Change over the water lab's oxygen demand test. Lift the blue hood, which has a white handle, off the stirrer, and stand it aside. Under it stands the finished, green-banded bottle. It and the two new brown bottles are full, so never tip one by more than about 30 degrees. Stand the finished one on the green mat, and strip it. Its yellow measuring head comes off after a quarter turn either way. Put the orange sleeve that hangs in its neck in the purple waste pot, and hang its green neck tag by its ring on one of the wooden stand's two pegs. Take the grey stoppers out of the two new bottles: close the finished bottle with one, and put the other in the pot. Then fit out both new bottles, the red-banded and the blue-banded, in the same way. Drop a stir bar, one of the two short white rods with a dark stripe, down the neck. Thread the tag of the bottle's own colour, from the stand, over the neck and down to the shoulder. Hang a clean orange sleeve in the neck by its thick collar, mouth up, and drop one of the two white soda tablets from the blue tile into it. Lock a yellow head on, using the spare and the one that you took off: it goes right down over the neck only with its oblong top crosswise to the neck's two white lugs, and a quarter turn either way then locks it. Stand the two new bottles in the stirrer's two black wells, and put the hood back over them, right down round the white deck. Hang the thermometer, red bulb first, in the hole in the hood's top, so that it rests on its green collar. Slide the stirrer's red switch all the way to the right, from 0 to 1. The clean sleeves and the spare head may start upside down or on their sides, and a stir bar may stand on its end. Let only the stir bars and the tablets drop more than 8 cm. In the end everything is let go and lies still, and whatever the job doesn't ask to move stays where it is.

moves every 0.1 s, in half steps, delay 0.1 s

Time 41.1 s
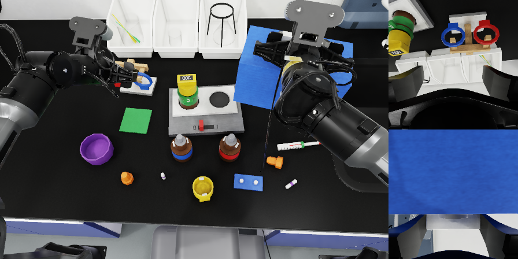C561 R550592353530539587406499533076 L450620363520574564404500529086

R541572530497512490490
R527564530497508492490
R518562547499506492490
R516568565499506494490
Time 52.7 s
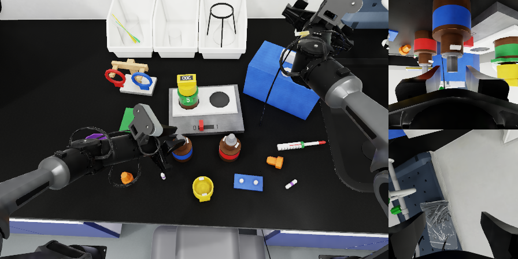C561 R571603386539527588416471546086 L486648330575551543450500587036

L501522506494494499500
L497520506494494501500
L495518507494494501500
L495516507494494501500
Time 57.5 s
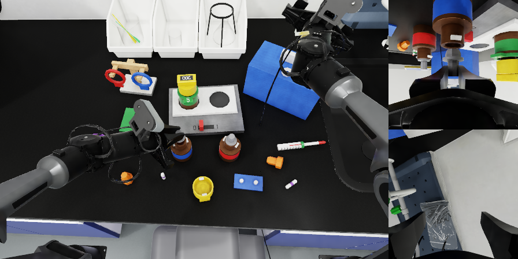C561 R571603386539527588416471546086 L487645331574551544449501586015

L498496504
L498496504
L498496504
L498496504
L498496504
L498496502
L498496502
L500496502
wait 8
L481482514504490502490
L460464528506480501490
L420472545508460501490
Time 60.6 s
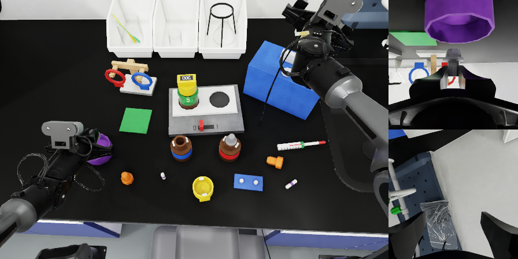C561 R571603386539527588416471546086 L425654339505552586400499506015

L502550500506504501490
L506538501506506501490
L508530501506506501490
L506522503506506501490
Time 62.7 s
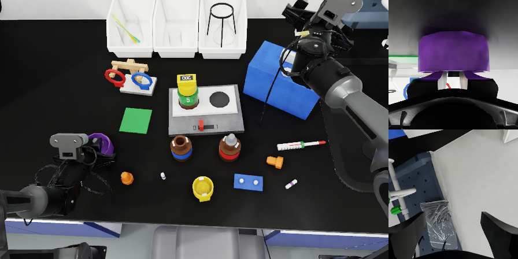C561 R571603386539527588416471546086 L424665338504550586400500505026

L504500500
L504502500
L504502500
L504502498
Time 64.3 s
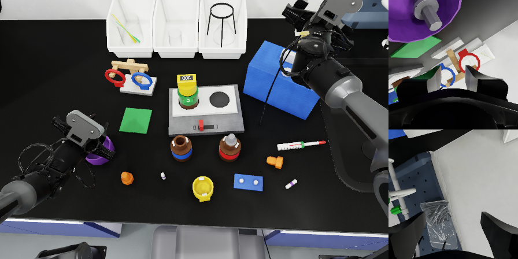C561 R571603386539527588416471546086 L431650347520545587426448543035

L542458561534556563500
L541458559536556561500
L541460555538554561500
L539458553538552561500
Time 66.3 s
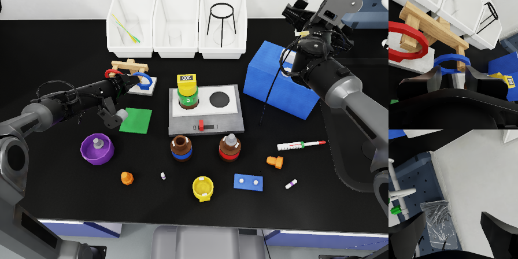C561 R571603386539527588416471546086 L451649377559545567570430486035

L491468515506490497500
L491468515506490497500
L491468515506490497500
L491468515506490497500
L491468515506490497500
L491468515506490497500
L493470513506492495500
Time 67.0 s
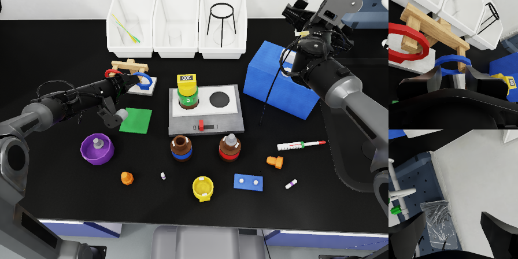C561 R571603386539527588416471546086 L450649377558545568570430487035

L497474508504494496500
L498482504
L500486502
L500488500
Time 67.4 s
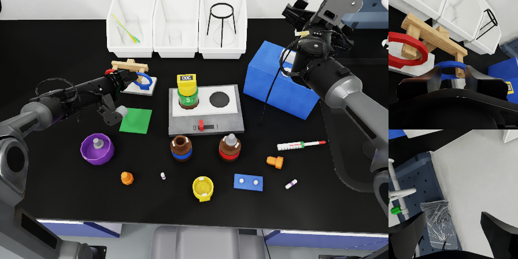C561 R571603386539527588416471546086 L450647379557544570570430487035

L498488500
L498490500
L500490500
L498490500
L498490500
L498490500
L500490500
L498490500
L498492500
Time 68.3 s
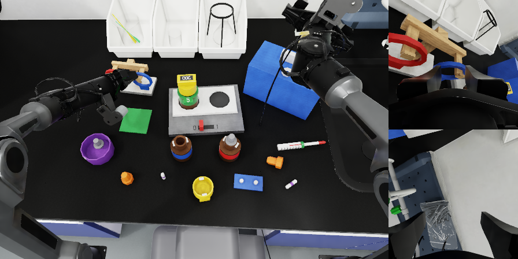C561 R571603386539527588416471546086 L450646379557544570570430487035

L500494502
L500494502
L498494500
L500496500
L500496500
L500496500
L500496500
L500496500
L500496500
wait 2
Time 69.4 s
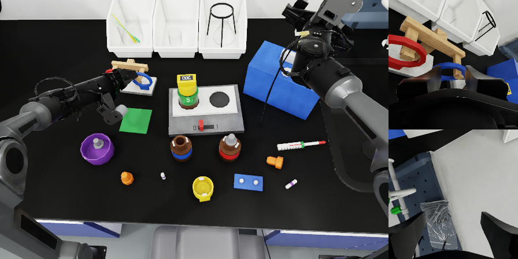C561 R571603386539527588416471546086 L450645379557543570570429487035

hold
hold
L506514499498500500540
L512530499496500500540
L512530499498500500532
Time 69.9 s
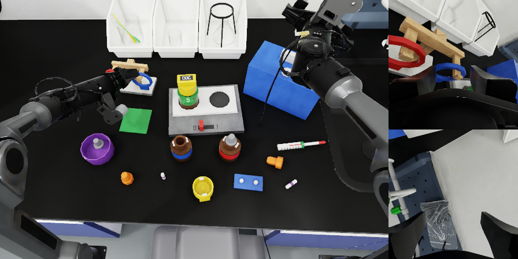C561 R571603386539527588416471546086 L450645379556543571570429487059

L512536501496500500513
L512538503
L510530501
L512524505500502500500
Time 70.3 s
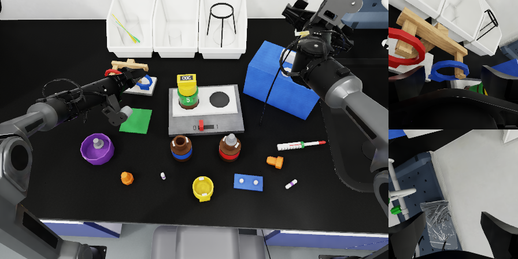C561 R571603386539527588416471546086 L452648380556543571570429488082

L515520507
L515516509
L515516509
L513514511
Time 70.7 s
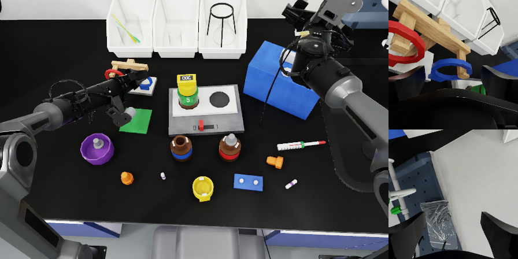C561 R571603386539527588416471546086 L454651380556543571569429489082

L513514513
L511512511
L509508505
L506504503
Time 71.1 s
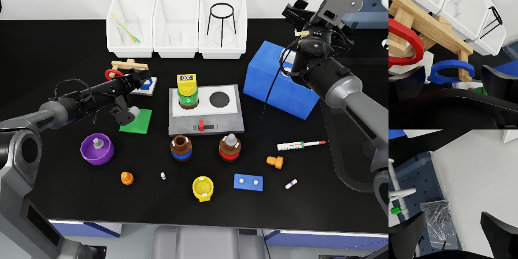C561 R571603386539527588416471546086 L455653382556544571569429489082

L504502502
L504504502
L504504500
L504502500
L504502500
L504502500
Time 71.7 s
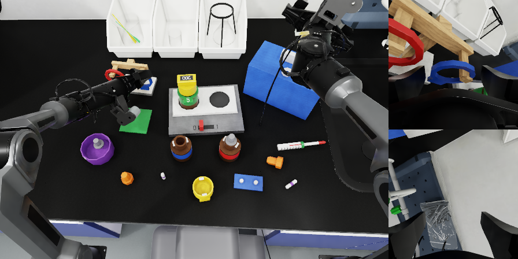C561 R571603386539527588416471546086 L455653382556544571569429489082

L504502500
L504502500
L504502500
L504502500
L504502500
L504502500
hold
L504498500
L504498500
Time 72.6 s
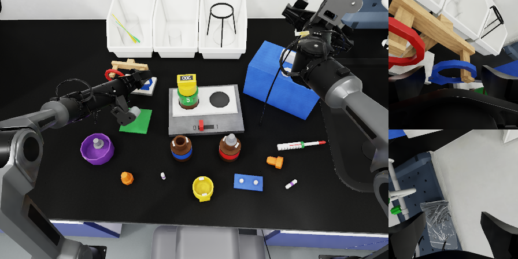C561 R571603386539527588416471546086 L455653382556544571570429489082

L504498500
L504498498
L504500498
L504500498502502500460
L504500498502502500460
L504500498502502500460
L502500498500500500460
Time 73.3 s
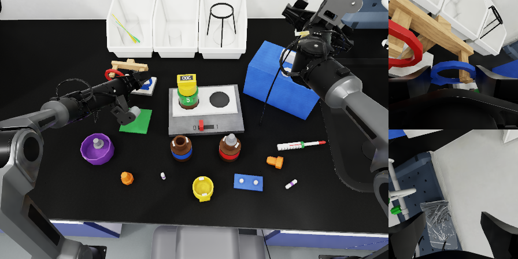C561 R571603386539527588416471546086 L456653383556543571570430488064

L502500498500500498460
L502502498498500498460
L502486496500500500490
L502470496
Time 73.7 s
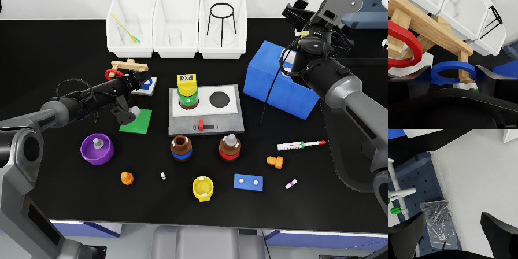C561 R571603386539527588416471546086 L456653383556543571570430488064

L499472484
L498478476502502498490
L498488474
L494498474498500498490
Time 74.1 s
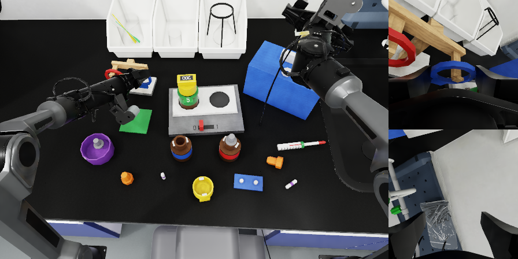C561 R571603386539527588416471546086 L456650381556543571570430487064

L492498477
L490496479
L492498479
L492498481500498498490
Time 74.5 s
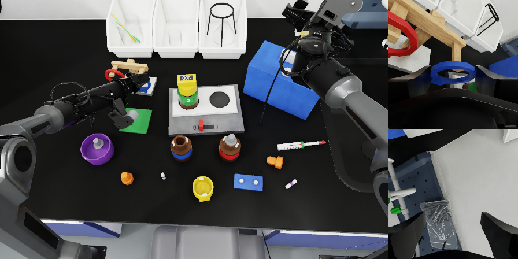C561 R571603386539527588416471546086 L455650377556544570570430488064

L492498483
L495498488
L495498492
L497496494
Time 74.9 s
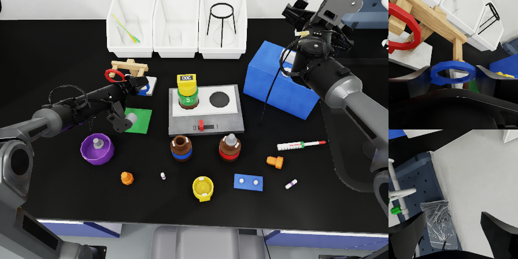C561 R571603386539527588416471546086 L455651376555544571570430489064

L497496494
L498496496
L498496496
L500498496
L500498496
L500496496
L498496496
L498498496
L498498496
L500498496
L501502468496496496490
L503506440491492495490
L505508401481476488490
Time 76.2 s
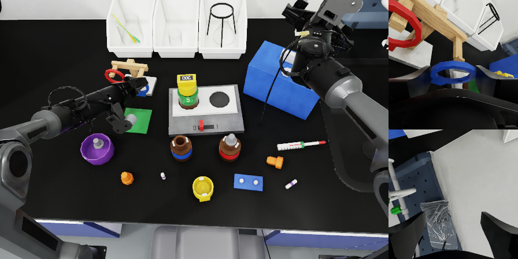C561 R571603386539527588416471546086 L454651373555544571570429491064

L509510377472462480490
L500512365466448475490
L486514367461438471490
L474506388459434468490
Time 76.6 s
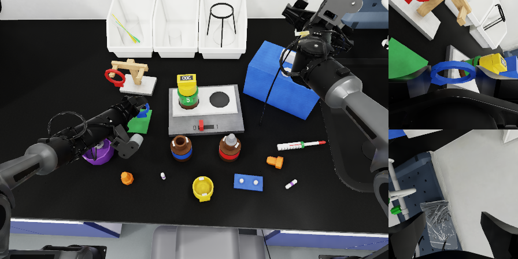C561 R571603386539527588416471546086 L455650353543549575562423514064

L469500404459432464490
L484484429458438458490
L499476442456444452490
L522476452451454446490
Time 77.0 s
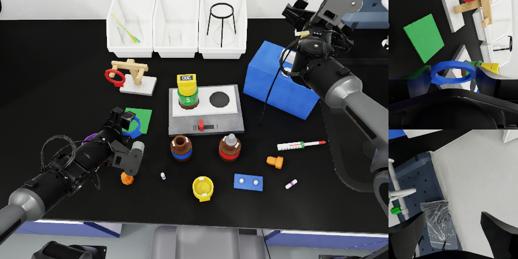C561 R571603386539527588416471546086 L452646338526557578534419549064

L540476456447460445490
L563492462441470445490
L575506467435474448490
L584520476433476450490
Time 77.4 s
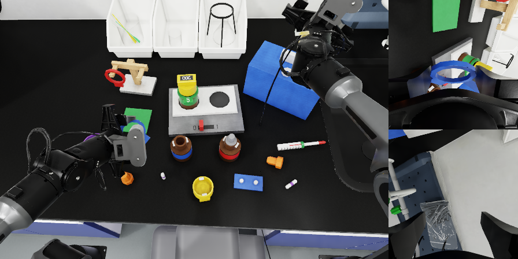C561 R571603386539527588416471546086 L459640330530569566494433574064

L591530484429476452490
L586536494434478458490
L581538503438478463490
L569542508447480471490
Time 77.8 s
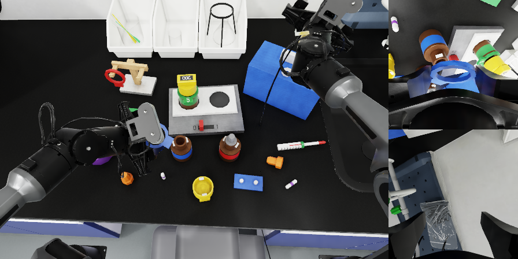C561 R571603386539527588416471546086 L474641327544578545468467589064

L557544511454482476490
L545546514464486481490
L536546517471488485490
L525550510477492492490
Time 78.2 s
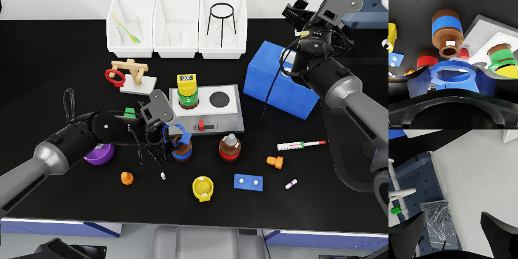C561 R571603386539527588416471546086 L484645329553578533455493589064

L514552503484496497490
L506542497490500501490
L501532494492502503490
L499526490492504505490
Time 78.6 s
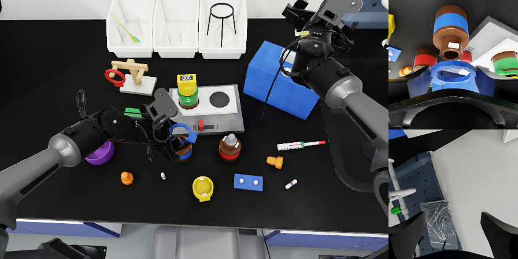C561 R571603386539527588416471546086 L486649331555578531451500587064

L497526490492504505490
L497526490492504505490
L497524490492504505490
L497524490494504505490
L497524490494504505490
L497524488494504505490
L497524488492506505490
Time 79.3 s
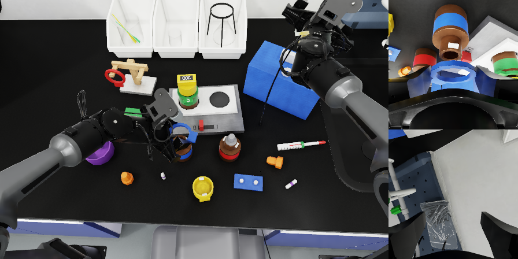C561 R571603386539527588416471546086 L487649332555577531450501587064

L497524488492506505490
L497524488492506505490
L497524488492504505490
L497524488492504505490
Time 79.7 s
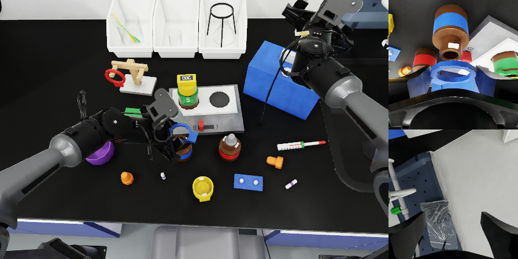C561 R571603386539527588416471546086 L487649332555577531450501587064

L497524488493504507490
L497524488493506507490
L497524488492506505490
L495524488492506505490
L495524488493506507490
L495524488493504507490
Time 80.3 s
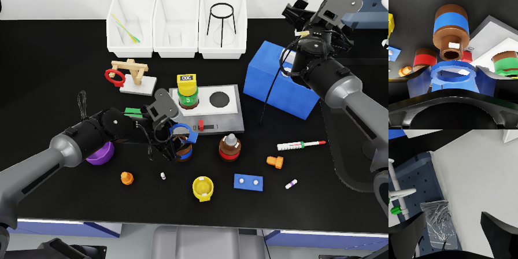C561 R571603386539527588416471546086 L487649331555577531450501587064

L495524488492504505490
L495524488492504505490
L495524488493506507490
L495524488493504507490
L495524488492504505490
L495524488492504505490
L495524488493506507490
L495524488492506505490
L495524488492506505490
L495524488493506507490
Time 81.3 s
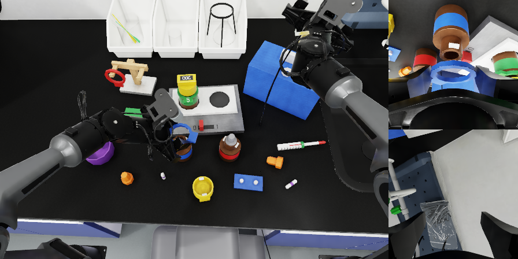C561 R571603386539527588416471546086 L487649331555577531450501587064

L497524488493504507490
L497524488492504505490
L495524488492504505490
L495534484491506507490
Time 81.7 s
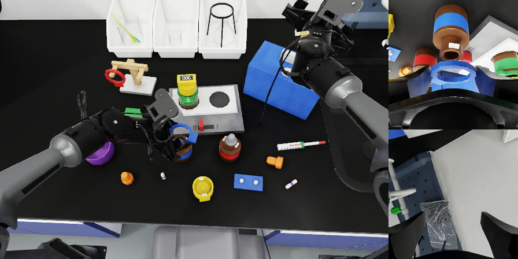C561 R571603386539527588416471546086 L487649331555577531450500587064

L492544479489506509490
L492552477487508511490
L492556477487508511490
L492556481489508509490
